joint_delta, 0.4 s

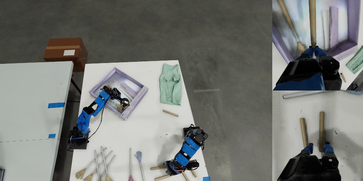R joints -46 7 21 50 -129, -174 -164 34, -15 15 -98, 98 12 -14, 32. L joints -49 40 -51 82 -7, 236 110 97, 25 -23 -94, 59 -74 34, 8. Camera -162 14 911, 47 -1 -88, 0 -100 1

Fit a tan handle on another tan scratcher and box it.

R504502509503497501 L419480575421592492
